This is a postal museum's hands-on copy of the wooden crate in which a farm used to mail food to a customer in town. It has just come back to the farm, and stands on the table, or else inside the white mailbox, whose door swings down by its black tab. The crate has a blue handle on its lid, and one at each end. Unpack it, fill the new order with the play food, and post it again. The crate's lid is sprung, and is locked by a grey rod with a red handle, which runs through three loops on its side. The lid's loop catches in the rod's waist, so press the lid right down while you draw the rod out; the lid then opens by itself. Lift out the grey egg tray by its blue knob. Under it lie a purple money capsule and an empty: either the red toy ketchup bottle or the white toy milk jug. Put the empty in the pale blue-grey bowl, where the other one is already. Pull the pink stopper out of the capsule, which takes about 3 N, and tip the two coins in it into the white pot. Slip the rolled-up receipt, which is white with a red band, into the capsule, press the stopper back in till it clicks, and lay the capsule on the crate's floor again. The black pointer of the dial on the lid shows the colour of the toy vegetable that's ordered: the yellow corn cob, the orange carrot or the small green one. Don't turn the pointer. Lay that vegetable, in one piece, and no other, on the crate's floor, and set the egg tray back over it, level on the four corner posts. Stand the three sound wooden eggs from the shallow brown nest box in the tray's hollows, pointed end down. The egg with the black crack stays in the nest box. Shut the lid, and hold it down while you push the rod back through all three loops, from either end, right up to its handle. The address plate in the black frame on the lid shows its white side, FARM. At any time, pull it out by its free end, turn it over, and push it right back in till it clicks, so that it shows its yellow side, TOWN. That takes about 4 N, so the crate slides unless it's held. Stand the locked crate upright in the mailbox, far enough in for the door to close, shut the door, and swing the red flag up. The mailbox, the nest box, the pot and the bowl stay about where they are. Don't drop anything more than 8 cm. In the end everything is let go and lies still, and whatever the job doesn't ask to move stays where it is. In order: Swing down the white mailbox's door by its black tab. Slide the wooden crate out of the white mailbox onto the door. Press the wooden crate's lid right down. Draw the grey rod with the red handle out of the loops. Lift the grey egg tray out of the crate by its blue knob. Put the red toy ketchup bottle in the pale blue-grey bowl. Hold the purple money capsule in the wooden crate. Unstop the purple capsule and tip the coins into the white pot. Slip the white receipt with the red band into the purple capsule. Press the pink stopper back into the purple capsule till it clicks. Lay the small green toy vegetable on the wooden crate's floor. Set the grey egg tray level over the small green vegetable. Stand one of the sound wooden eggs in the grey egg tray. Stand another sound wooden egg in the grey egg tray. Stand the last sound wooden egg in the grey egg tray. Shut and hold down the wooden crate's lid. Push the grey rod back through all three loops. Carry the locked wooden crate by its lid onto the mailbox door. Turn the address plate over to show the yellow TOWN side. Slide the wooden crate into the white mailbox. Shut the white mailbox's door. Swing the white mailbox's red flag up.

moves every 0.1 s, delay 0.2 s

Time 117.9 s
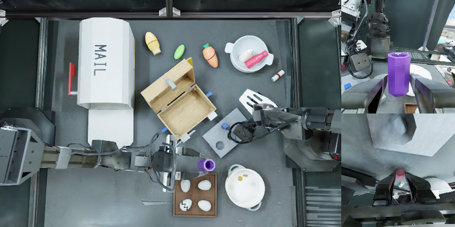C583 R578712286524593529423500564024 L527678237599505491509507599030

L491515502513504495490
L491515501512504496490
L491516501512504496490
L492516501509503497490
L494515500506503498490
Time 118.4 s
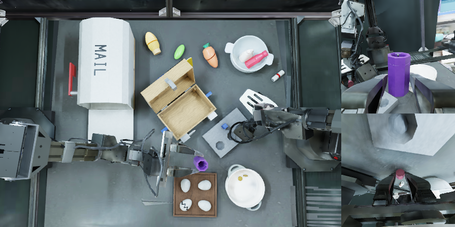C583 R579712286524593529423500564024 L524679239599495485514484598030

L494515499505503499490
L496515499504502501490
L497516499
L497515499
L497516498
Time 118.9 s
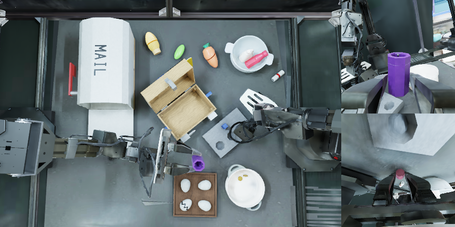C583 R579712286524593529423500564024 L523678239598491483515476596030

L498516498
L498515498
L498515498
L497516498
L497516498
L498511498
L498510498
L499509498
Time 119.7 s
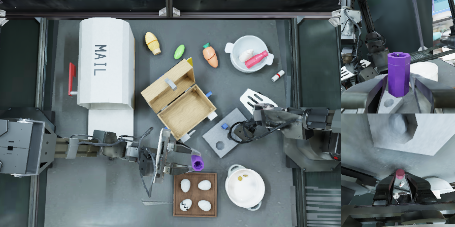C583 R579712286524593529424500565024 L522680239598492483515476596030

L499509498
L498510498
L498510498
L498510498
L499509498
L499509498
L499507499
L499506499
L499505499
L499505500
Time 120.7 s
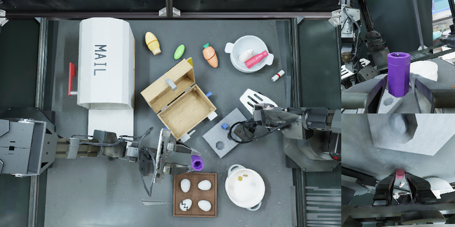C583 R579712286524593529424500565024 L522681239598493482516476596030

L499504500
L499504499
L499504499
L499504499
R499500500500500500519 L499504499
R499500500500500500519 L499504499
R500501500500500500516 L499504499
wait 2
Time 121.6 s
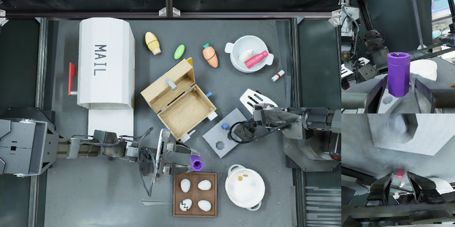C583 R579712286524593529424500565041 L522682239598494482516476596030

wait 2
R500490500
R499480500
R498473500
R496472501
R497474505500502502500
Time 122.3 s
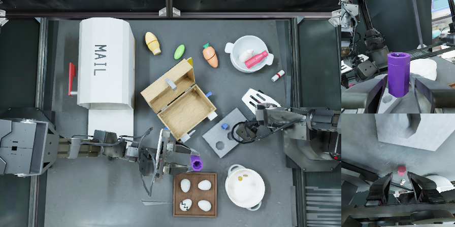C583 R580709286526592529424501565041 L522682239598494482516476596031

R498477508500502502500
R502483515500504502500
R505487518500505502500
R509492526500508502500
R511494530500509502500
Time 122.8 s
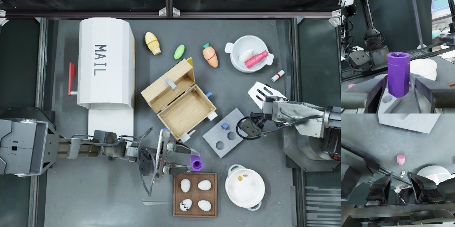C583 R583700290527592527427501568041 L522682239598494482516476596031

R507495523500506502500
R505496520500504502500
R503497520500504502500
R501497517501503502500
R501497516501503502495
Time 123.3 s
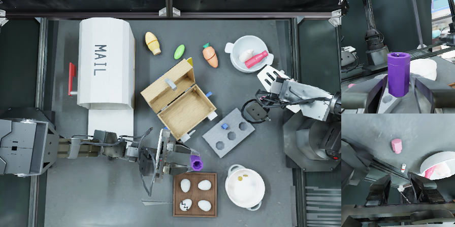C583 R589699299529593523434501575041 L522682239598494482516476596031

R501498514500502502495
R500498513
R499501511
R497503509501501501500
R497505509
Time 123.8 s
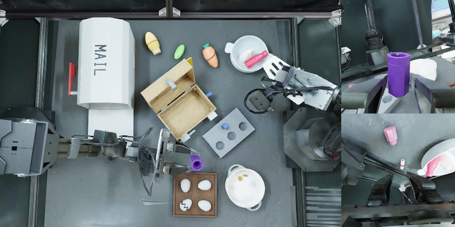C583 R592699303529593522438501578037 L522682239598494482516476596031

R497504508
R496505506
R496506504
R497504503
R498501502
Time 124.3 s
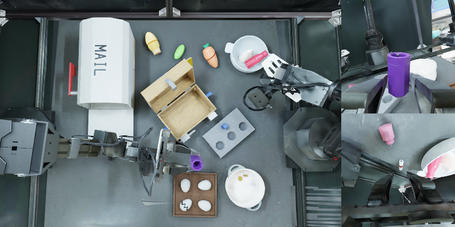C583 R592702305529593522438501578037 L522682239598494482516476596031

hold
hold
R501506503
R502513505
R502516505
R501515505
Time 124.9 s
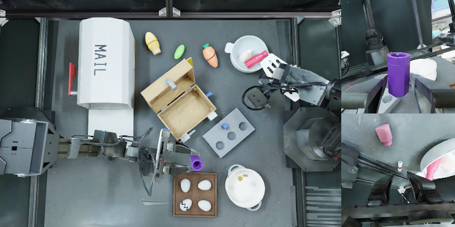C583 R591703306528593522438500578037 L522682239598494482516476596031

R501511503
R501509502
R501508501
R500508500
R500507500500501500500
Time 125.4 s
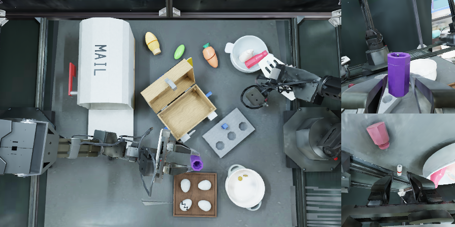C583 R592709308528593522438500578037 L522682239598494482516476596031

R500507500
R500507500
R500504500
R500502500
hold
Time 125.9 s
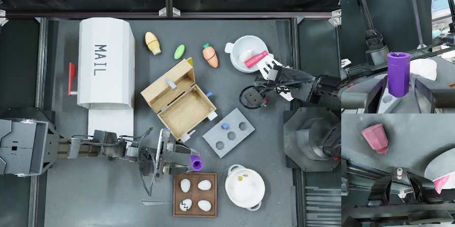C583 R592712308529593522439500579037 L522682239598494482516476596031

hold
R500501500500500501493
R500502500500500501493
R501501500500500500466
R500500500500500500469
R500500500500500500484
